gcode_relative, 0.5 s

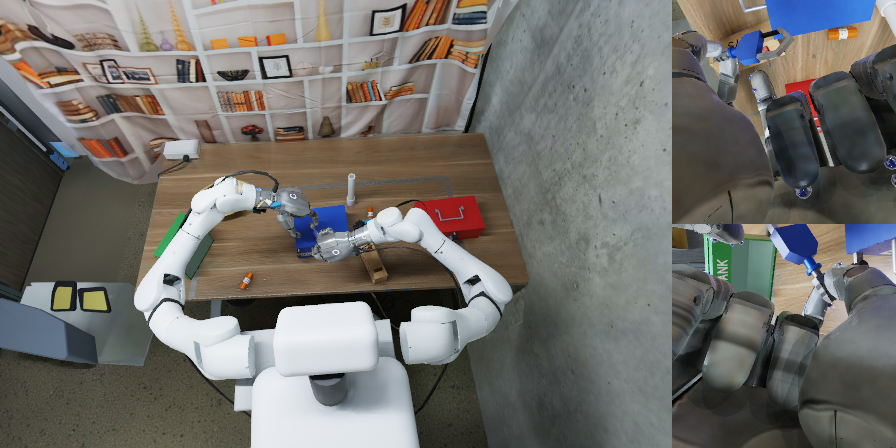R 396 8 206, 67 43 -60, 41 -89 -17, 1, tips -47 -156 228, -49 -163 229, -27 -142 137, -6 -143 132, 16 -145 129. L 421 56 268, -20 -9 -98, 57 -82 -4, 40, tips -50 145 227, -51 196 229, -21 153 127, 0 156 123, 20 157 118. Camera -143 -14 1345, 47 -3 -88, -8 -100 -1

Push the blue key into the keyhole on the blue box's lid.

T1 G91 G1 X0.6 Y1.4 Z-0.1 A-0.5 B-0.9 C0.9 S0.0
T2 G91 G1 X-3.4 Y0.1 Z1.0 A-2.0 B1.0 C0.4 S40.2
